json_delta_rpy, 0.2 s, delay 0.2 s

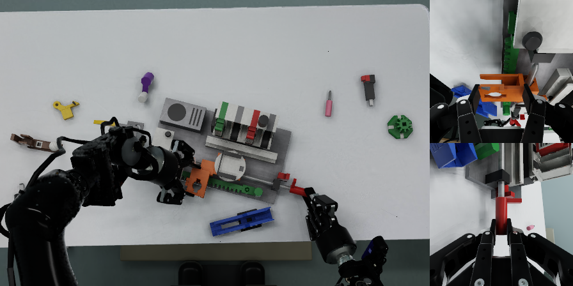R 313 -192 38, 82 28 -49, 54 -15 83, 18. L 348 76 57, -12 -49 -86, 97 -25 1, 62. Camera 186 27 1243, 21 0 -98, -1 -100 0

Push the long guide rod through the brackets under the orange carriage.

{"right": {"position": {"x": 1.7, "y": 5.9, "z": -0.2}, "grip": 0.00}, "left": {"position": {"x": -0.6, "y": -0.3, "z": -0.1}, "grip": 0.24}}
